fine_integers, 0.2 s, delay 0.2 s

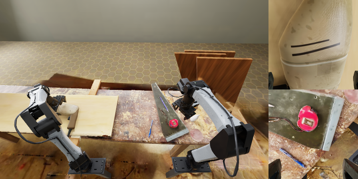R 242 -266 194, -1 0 -100, -86 -51 0, 76. L 349 556 117, 22 -2 -97, 97 -12 22, 98. Camera -113 11 838, 66 1 -75, -1 -100 -2
24188,-26630,19362,27292,-15507,-77,7609,34867,55586,11688,22285,19660,2342,9820

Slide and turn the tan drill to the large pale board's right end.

24188,-26627,19358,27298,-15499,-77,7634,35177,55461,10632,22498,19522,2047,9820
